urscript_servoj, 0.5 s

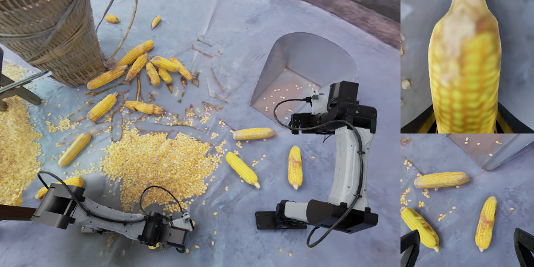R joints -13 77 97 -84 -7 -11, 274 -392 299, 45 1 -89, 0 -100 -2, 98. L joints -103 87 46 -42 -6 -34, -42 91 26, 7 -15 -99, -93 -38 -1, 52. Camera -114 -7 930, 50 -2 -87, -2 -100 1
servoj([-0.2218, 1.3451, 1.6935, -1.4651, -0.1155, -0.1914]) # right
rq_move(0) # right
servoj([-1.7894, 1.5113, 0.8019, -0.7271, -0.0992, -0.6015]) # left
rq_move(121) # left

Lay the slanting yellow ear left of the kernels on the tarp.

servoj([-1.7895, 1.4863, 0.8371, -0.7781, -0.0993, -0.6021]) # left
rq_move(226) # left
